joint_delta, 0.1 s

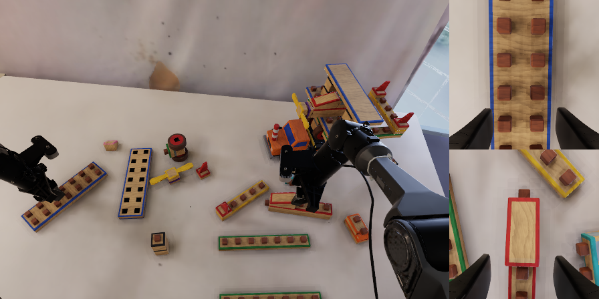R joints 14 117 -86 18 64 -86, 386 -162 91, -1 26 -97, 100 -2 -2, 49. L joints 34 109 -66 -20 49 78, 326 453 62, 19 -14 -97, -52 -86 3, 52. Camera 2 -36 733, 60 8 -79, 13 -99 0

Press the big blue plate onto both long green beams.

R500500500500500500501 L496494497493495506499
